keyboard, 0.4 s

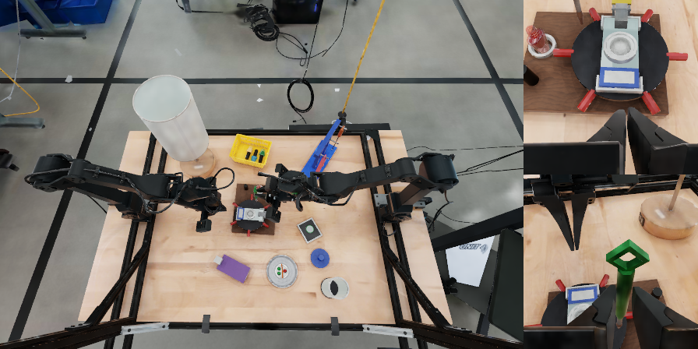R -14 767 282, -81 55 18, 21 -1 98, 9. L -139 831 247, 65 76 -2, -2 -1 -100, 0. Camera 932, -1 91 41, 100 1 0

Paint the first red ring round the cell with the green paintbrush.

R> a3 r7 s26 x9
